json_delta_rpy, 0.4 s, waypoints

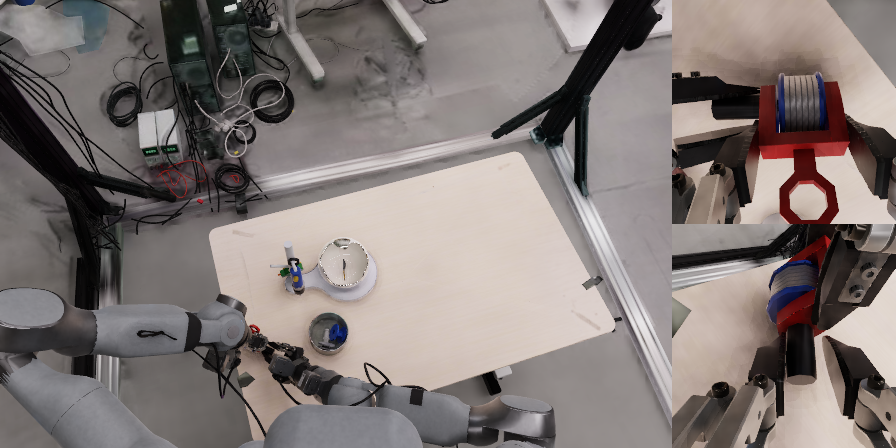R 346 181 19, 50 69 -53, 87 -34 36, 27. L 362 213 40, 21 -10 -97, 35 94 -2, 50. Camera 35 15 1315, 46 1 -89, 6 -100 2

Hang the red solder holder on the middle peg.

{"right": {"position": {"x": -5.6, "y": -6.3, "z": 4.0}, "rotation": {"roll": 0.2, "pitch": 0.1, "yaw": 0.1}, "grip": 0.32}, "left": {"rotation": {"roll": -0.1, "pitch": -0.1, "yaw": 0.4}, "grip": 0.09}}
